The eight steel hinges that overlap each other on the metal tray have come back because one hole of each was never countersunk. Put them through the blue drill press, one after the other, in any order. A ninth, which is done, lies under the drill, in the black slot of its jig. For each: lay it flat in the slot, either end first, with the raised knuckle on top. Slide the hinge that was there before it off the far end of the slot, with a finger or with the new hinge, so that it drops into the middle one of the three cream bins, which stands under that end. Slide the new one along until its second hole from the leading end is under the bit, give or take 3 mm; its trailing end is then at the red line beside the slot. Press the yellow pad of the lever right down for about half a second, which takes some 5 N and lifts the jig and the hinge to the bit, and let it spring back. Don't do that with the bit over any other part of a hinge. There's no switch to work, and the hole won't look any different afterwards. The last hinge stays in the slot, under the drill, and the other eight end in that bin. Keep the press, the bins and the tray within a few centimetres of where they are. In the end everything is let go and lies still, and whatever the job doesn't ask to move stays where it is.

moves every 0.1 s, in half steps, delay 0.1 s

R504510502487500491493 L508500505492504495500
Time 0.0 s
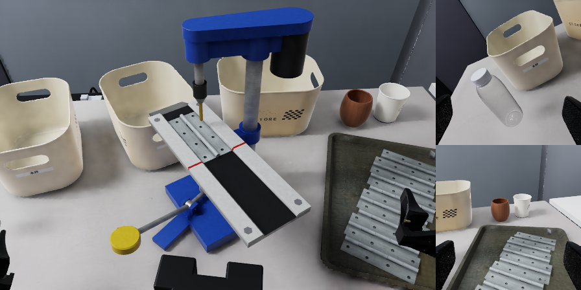C543 R582602332514512598599505485100 L411605321474521594586549512100

R508520503474500481493 L513498511487506491500
R512536505453496465482 L526496521475512484500
R516542505438492454485 L540492528466516477500
R516548505427482449476 L555496533458518476500
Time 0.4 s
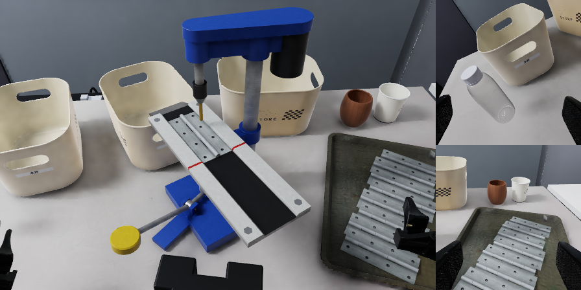C543 R583608333516532594599489487079 L415605323481535592589545501100

R516552504421474448482 L567500534452520475500
R510552503422468452475 L579506534448520477500
R508536501445470469482 L556506521463512482500
R506538501444464475492 L562508520463512482500
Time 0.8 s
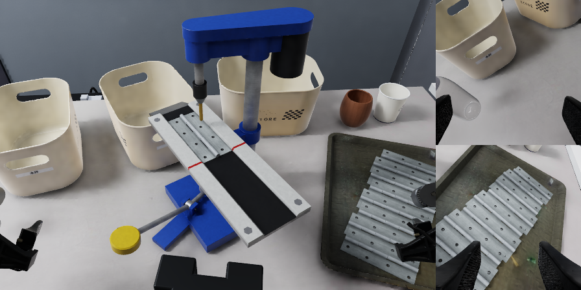C543 R585618333516567572591462515045 L426606329498561579593531479100

R502544502439454482483 L581514518455518486500
R496552502431442485483 L603516520447524487500
R492554501434434492489 L617522511443526489500
R492556499436432500500 L624528504441526490500
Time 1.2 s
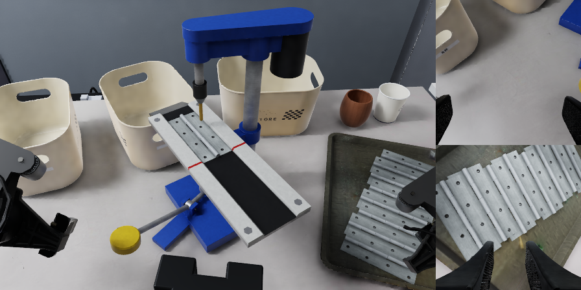C543 R584628333503589545577470556026 L442610332511581557590516461100

R490550499447436507500 L617528493446526495500
R488542499456440514500 L608526486452524497500
R490530499471454513500 L584522484464518499500
R492522499479466512500 L564514486474512500500
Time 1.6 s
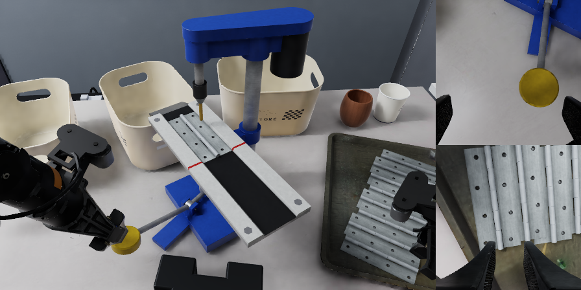C543 R583635333488597520556490582026 L458615330516593532585503447100

R494510499487482509500 L537506489484506498500
R496504502493492505500 L519502494492504499500
L510498497
L508496499
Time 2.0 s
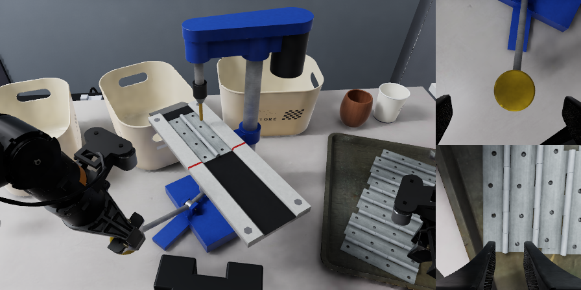C543 R583636332485598516553494585026 L460616330517594528584501445100

L508496499
L508496501
L506498501
hold
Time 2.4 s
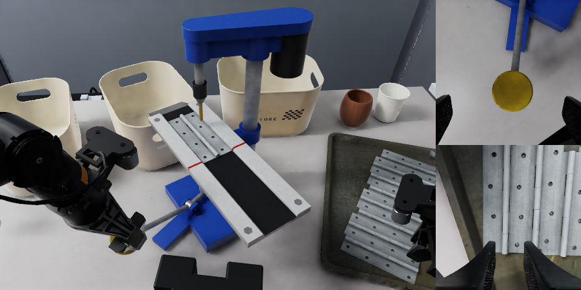C543 R582636333484597516552495585026 L461616330517595528584501445100

hold
hold
hold
R500518500502500502500 L502502502496500502478
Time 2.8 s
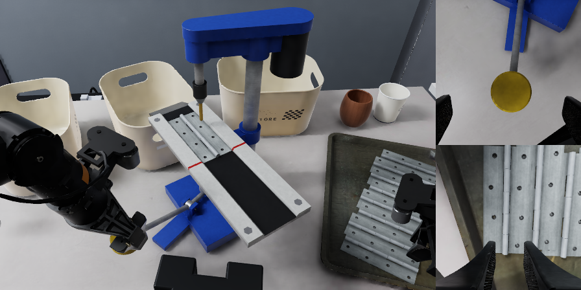C543 R582636333484597515552495585026 L461615330517595527583501445100

R498536500 L506502505494500503478
R498550500 L507504507491498505460
R500558498502502500500 L509506509489498507469
R502548498 L509510509487498507460
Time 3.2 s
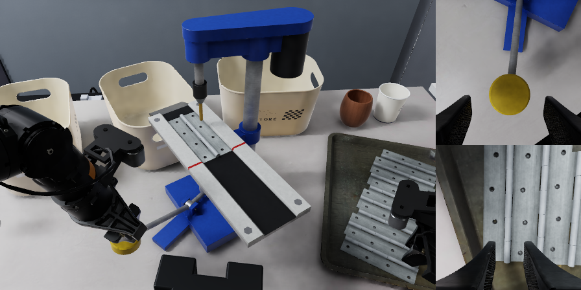C543 R581642333481597515552497585026 L463616331515596523583500444050

R502536498 L509514509487498509468
R502526496 L507516509487498509465
R501520494 L507520509487498509479
R501516494 L507522509489498507495
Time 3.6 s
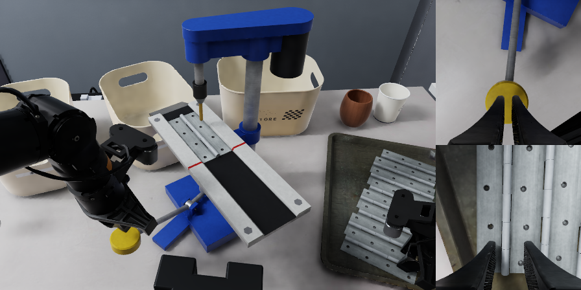C543 R582647333481597517552496585026 L465619332510598515583500444000

R501512494 L507522509489498507500
R501510494 L505518507491496505500
R501508494 L503514506494496503500
R501506492 L500508502
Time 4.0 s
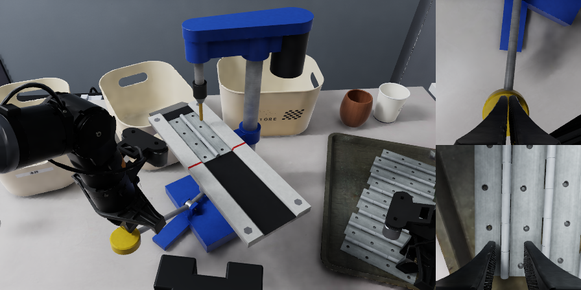C543 R582648334481597517552495585026 L466622334507599510583500444000

R501506492
R499506492
R501504494
R501502494
